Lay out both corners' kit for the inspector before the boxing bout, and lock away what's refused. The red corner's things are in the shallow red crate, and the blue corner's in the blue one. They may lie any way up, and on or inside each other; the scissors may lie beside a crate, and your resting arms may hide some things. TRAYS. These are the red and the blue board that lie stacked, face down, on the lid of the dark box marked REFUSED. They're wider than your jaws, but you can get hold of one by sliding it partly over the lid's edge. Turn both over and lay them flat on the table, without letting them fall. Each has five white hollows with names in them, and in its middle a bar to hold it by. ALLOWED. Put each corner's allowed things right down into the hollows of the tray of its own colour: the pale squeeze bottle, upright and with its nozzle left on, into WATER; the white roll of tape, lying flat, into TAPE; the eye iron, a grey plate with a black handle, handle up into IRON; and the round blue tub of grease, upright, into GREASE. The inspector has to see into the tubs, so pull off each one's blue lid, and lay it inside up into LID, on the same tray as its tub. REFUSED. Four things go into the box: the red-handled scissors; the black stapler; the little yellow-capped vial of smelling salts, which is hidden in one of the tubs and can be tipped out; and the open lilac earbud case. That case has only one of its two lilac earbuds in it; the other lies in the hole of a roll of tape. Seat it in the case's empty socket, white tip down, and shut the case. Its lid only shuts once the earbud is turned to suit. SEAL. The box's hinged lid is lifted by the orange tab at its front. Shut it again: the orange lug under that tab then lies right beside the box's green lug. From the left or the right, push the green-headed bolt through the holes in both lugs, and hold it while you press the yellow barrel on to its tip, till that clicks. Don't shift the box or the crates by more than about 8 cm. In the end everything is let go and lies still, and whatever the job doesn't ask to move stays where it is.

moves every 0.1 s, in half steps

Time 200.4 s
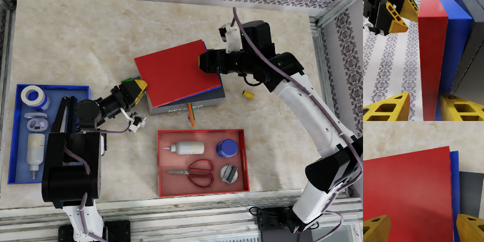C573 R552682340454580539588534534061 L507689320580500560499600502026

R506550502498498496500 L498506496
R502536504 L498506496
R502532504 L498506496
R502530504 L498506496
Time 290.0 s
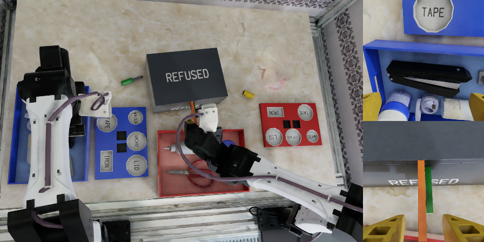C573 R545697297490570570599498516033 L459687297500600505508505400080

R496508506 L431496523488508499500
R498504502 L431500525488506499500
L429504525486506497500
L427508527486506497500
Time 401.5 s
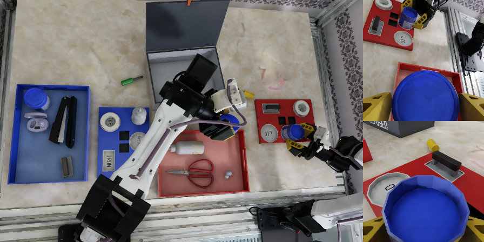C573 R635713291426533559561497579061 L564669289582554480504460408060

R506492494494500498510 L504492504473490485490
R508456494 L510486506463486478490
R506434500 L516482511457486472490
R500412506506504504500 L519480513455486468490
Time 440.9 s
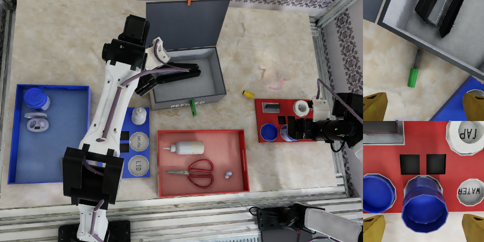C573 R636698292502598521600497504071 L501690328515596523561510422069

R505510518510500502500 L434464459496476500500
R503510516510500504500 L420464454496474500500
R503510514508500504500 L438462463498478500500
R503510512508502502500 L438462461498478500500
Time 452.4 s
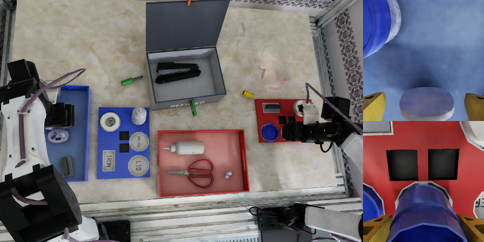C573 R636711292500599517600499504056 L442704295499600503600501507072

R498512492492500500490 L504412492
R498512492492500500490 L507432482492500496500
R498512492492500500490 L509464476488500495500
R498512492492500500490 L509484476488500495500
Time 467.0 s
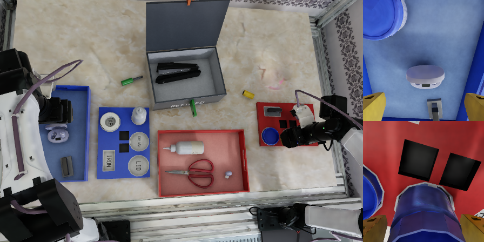C573 R637712288500600507595498530067 L443694294500600500600500508072

R500480498
R500458498
R500432498
R502408504506500498500
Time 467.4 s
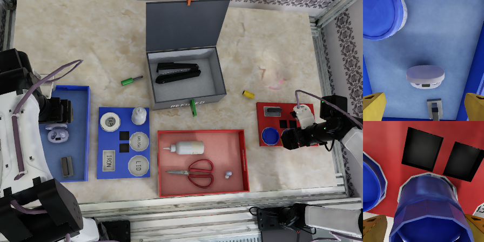C573 R636710286500600503595499530067 L443694294500600500600500508072

R484400499520506499466
R465406484528510499466
R442428463528514501480
R426450453524514503480
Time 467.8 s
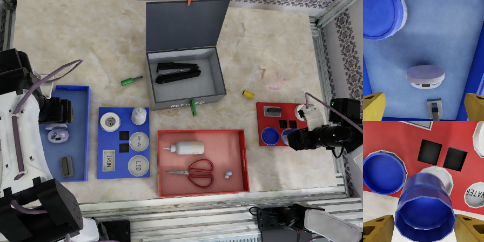C573 R631698284501599516596494528054 L443694294500600500600500508072

R424468449520516503480
R450476466514516503490
R453480470516518501490
R449482470518520501490
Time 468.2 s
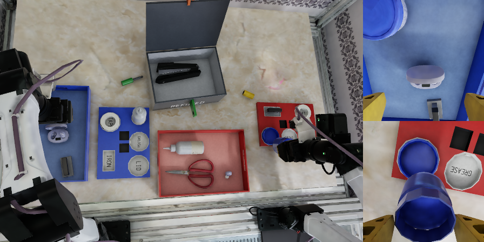C573 R621696276501598520597494525054 L443694294500600500600500508072

R434482463522520501490
R451478478522518503490
R455482478520522503490
R453488474520524503490
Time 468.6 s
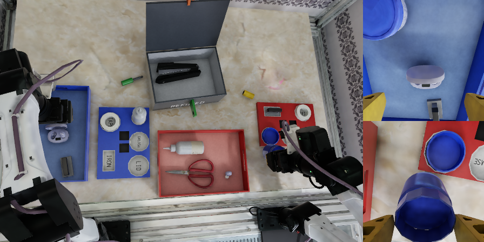C573 R611696269502597526597492523054 L443694294500600500600500508072

R436490463522522503490
R453486476520522505490
R457486482522526505490
R455490480524528505490
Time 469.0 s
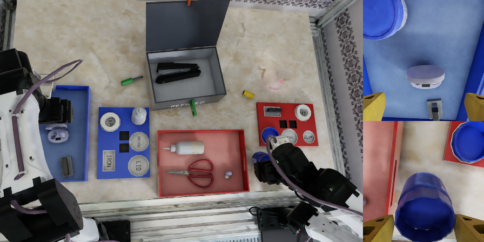C573 R602696263502595530598491520054 L443694294500600500600500508072

R439494469524524505490
R455494480520524505490
R453500486520528509490
R437502481524526511490
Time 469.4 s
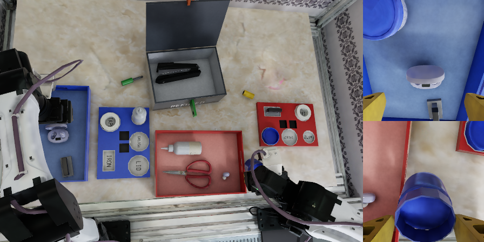C573 R594698256509592537598485515054 L443694294500600500600500508072

R421504476525522515490
R427500485521520519490
R432496497523524523490
R432492505525522525490
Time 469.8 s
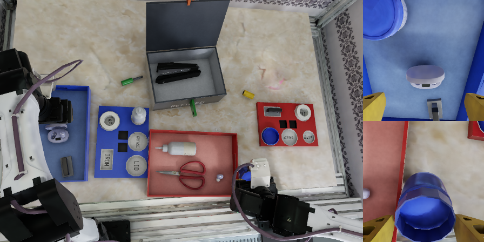C573 R589702251515590542598480509054 L443694294500600500600500508072

R426494505527518525490
R424490507525514529490
R423486511523512531490
R425482513521512531490
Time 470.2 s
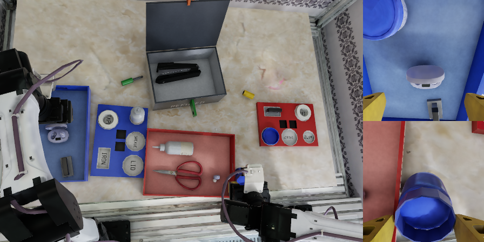C573 R586705249518587547598478503054 L443694294500600500600500508072

R427480513521510529490
R429486515521508531490
R431490515519508531490
R433496517519508531490
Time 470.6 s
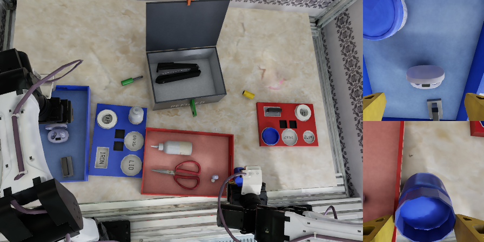C573 R585705249519584551598478501054 L443694294500600500600500508072

R435496515517508531490
R435496515515506531490
R437496513511506533490
R437496511509504530490
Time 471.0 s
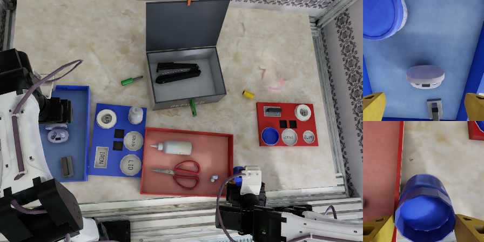C573 R584705250520582554597478498054 L443694294500600500600500508072

R438496509509504530490
R438496509509504530490
R438496509507504530490
R440496509507502530490
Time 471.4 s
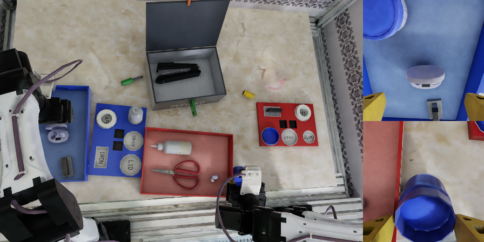C573 R584705250520582554598478498054 L443694294500600500600500508072

R438496509507502530490
R440496509507502530490
R440496509507502530490
R440496509507502530490
R440496509507502530490
R440496509507502530490
R500500500500500500490
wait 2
R494500500
R504484506
R512468511
R519448513
R525430515498498504490
R553416530492492502490
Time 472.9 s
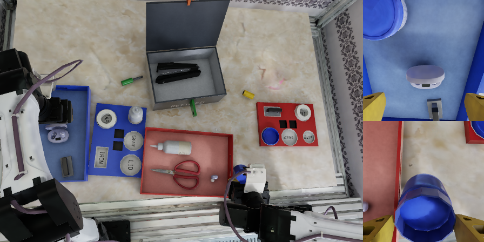C573 R585702251517583553598482497054 L443694294500600500600500508072

R578410546486486499490
R596426550486484497490
R592446544486478493490
R582466538486472489490
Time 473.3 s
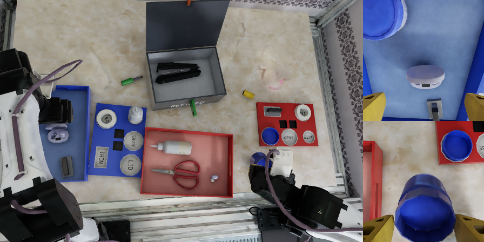C573 R598691262513586549599488495054 L443694294500600500600500508072

R555482523488472489490
R551488524490472494490
R551490528490472498490
R564490541492476500490
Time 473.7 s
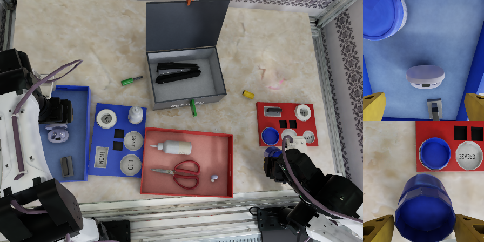C573 R610689267515589542599484499054 L443694294500600500600500508072

R541490532496476502490
R532492536498470504490
R534494542498470506490
R552494554500476508490
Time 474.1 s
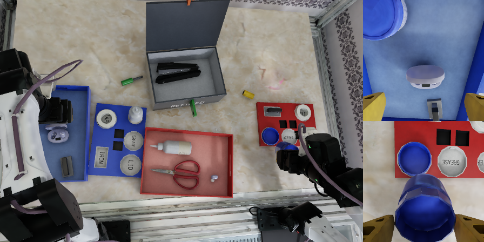C573 R621690272513592537599485503054 L443694294500600500600500508072

R532492545502476506490
R524492553504472508490
R527490561506470508490
R541490570506476508490
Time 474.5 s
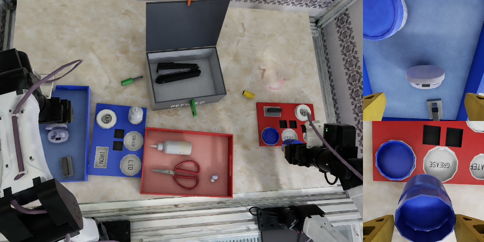C573 R629695275510595529599487508054 L443694294500600500600500508072

R533480566512478507490
R517484561514476507490
R510488552514476509490
R510494548510480508490
